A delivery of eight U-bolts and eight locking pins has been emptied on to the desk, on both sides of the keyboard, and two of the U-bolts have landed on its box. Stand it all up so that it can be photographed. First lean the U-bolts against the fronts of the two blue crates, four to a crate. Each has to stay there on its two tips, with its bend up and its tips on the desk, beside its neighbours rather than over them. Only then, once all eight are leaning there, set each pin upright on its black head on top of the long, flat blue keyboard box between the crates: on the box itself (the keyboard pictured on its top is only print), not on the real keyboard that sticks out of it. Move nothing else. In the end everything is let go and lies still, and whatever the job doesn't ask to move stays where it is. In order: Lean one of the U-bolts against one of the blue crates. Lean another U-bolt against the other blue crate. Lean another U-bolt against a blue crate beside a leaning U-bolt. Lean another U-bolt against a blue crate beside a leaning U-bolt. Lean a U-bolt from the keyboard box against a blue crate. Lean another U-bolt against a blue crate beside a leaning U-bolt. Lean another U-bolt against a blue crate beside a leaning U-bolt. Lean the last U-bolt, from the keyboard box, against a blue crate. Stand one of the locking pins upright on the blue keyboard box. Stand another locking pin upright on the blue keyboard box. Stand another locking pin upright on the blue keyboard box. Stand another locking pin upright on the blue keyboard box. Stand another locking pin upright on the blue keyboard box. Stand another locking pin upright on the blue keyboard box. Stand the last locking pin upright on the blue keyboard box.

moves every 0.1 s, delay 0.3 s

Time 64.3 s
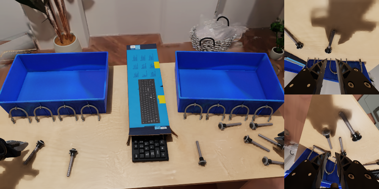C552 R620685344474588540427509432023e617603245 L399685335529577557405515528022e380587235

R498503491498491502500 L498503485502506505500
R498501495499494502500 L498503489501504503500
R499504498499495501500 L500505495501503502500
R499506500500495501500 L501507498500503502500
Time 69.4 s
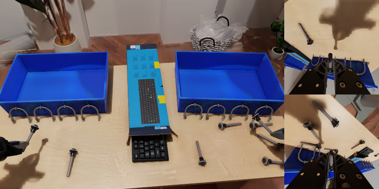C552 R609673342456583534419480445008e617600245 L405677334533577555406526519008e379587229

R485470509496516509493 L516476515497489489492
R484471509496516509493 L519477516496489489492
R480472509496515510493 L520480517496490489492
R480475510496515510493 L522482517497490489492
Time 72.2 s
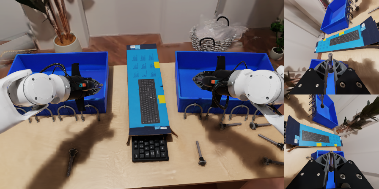C552 R543641374450558564513432572008e609607261 L466653376551562560517561423008e396589271

R475507516494511515493 L525504516492491488492
R476509516494511515493 L524505517492491488492
R477511517494510516493 L523506517493491488492
R480514517493510516493 L523509516492491488492
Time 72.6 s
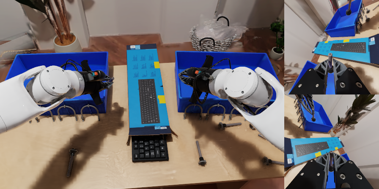C552 R532644380449553568539444573008e602614267 L475654382553559561538547421008e402593278

R484517517493511516493 L522513515491491488492
R485518516493511516493e473524505 L521514514492492488492
R487522516493510516493 L519520513492492488492
R487523517493510517493 L519523513491491488492
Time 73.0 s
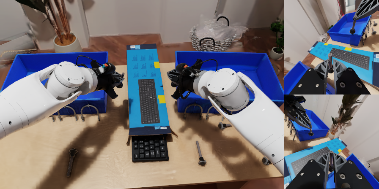C552 R523649386448548571561462570008e593622271 L484657389555556561555530422008e411599283

R489525517494509515493 L517525511492492490492
R489523514495507513493 L513523508494494492492e523521503
R492519511496506510493 L509518506496496494492e518518501
R496516508497504507493 L506516503497497496492
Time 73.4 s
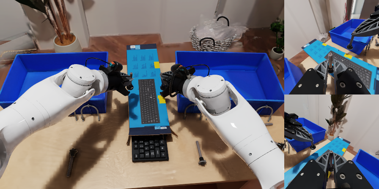C552 R518659393448543574576484563008e582630273 L492664394557554561568511427008e420606287

R498513505498502504493 L503513501498498497492
R499512504499502503493 L502511500
R498508503499501503493 L502509501
R499506502 L503506500499500499492
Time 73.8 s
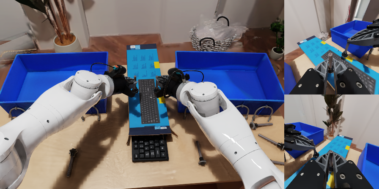C552 R515667397448541575581496558008e575633274 L495671396558553562572502430008e427612288

R500504502 L502506500
R499503502 L501506500
R499504501 L501507499
R499505501 L501508499
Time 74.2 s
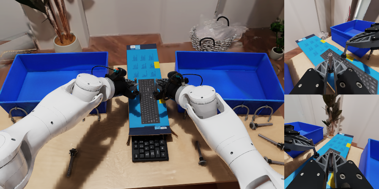C552 R514671397448541575582499557008e572634274 L495675397558553562572501431008e429613288

R499504501 L501506499
L501503499
hold
R500498501
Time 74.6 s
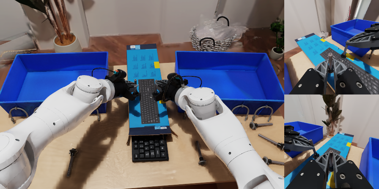C552 R514674398448540575582500557008e572634275 L495677397558553562572500431008e430614288

R500498501
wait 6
L500501500
L500502500
R500500500500501501516 L500502500500500500515
R500500500500501501516 L500501500500500500515
R500500499500500500513 L500500500500500500512
hold
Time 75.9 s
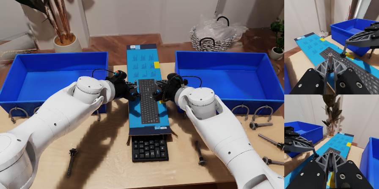C552 R514673398448540576582500557009e571634275 L495678397558553561572500431009e431615288

hold
hold
hold
R507495490 L491494490
